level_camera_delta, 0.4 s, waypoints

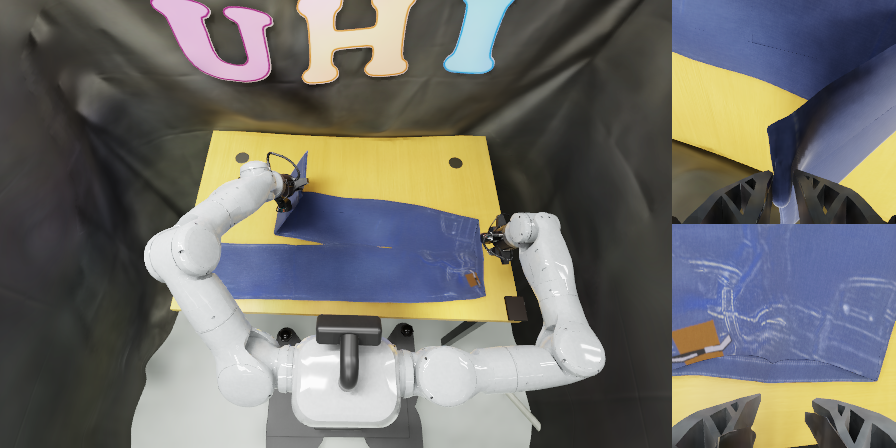R 507 1093 502, -6 97 25, 0 -25 97, 30. L -115 1013 670, 34 80 49, -92 39 0, 9. Camera 1266, 1 88 47, 100 -1 0

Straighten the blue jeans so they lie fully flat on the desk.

R500500500500500500501 L451475508502500498491
